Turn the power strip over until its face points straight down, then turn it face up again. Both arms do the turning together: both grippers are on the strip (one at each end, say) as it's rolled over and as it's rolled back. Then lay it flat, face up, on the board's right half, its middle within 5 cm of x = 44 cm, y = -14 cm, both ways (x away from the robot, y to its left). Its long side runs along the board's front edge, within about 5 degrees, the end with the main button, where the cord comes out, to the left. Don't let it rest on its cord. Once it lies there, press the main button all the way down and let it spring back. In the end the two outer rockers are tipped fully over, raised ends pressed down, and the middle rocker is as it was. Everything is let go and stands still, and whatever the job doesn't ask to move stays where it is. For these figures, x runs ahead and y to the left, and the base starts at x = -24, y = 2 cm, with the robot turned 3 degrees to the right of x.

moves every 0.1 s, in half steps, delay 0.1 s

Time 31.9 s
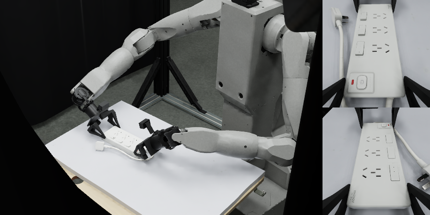C534 R449831697567550446436502423090e480781808 L481830671440564549564501577089e620816649 E500553

hold
R491492505
R484490510
R479484516 L502502501500498500514
R474478520
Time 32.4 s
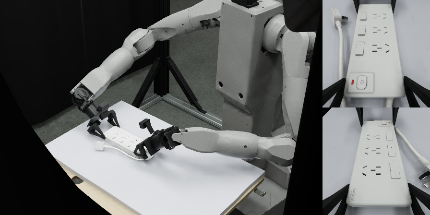C534 R449832698568550446437503423090e480780808 L481830671440563549564501577089e620816649 E500553

R475464518 L504498495
R475452515 L506494492
R485444506 L510476485
R497444497e487468515 L515464479
R507460488499500502460e487472510 L512450479
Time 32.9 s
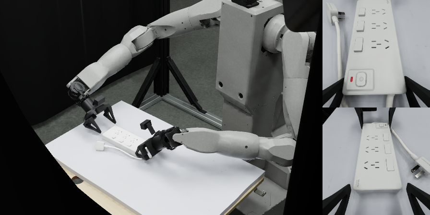C534 R445824701567550446436503423090e479777810 L484831671442565549564500577090e621816648 E500553

R503470484499500504460 L505438481
R510478472502500507460 L491442485501500506460
R518484463505498509460 L485452490501500506460
R524488458507498511461 L476458488501498506460
R521492455507498511477 L473462488499498504460
